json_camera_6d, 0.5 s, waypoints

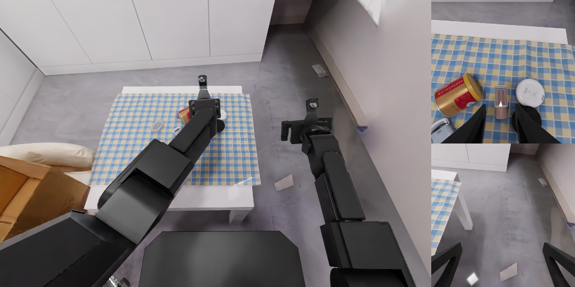R 285 -70 650, 7 -45 89, 99 -7 -12, 99. L -41 -129 716, -6 -19 98, 100 -8 5, 36. Base. Camera 647, 0 -50 -87
{"right": {"position": [0.285, -0.070, 0.650], "rotation": [-0.116, -0.889, -0.442, 0.991, -0.072, -0.117], "gripper": 0.099}, "left": {"position": [-0.041, -0.129, 0.716], "rotation": [-0.064, -0.980, -0.190, 0.996, -0.075, 0.050], "gripper": 0.036}, "base": [0.000, 0.000, 0.000]}

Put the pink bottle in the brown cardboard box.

{"right": {"position": [0.285, -0.070, 0.650], "rotation": [-0.116, -0.889, -0.443, 0.991, -0.071, -0.116], "gripper": 0.100}, "left": {"position": [-0.040, -0.120, 0.778], "rotation": [-0.095, -0.977, -0.192, 0.993, -0.108, 0.056], "gripper": 0.035}, "base": [0.000, 0.000, 0.000]}
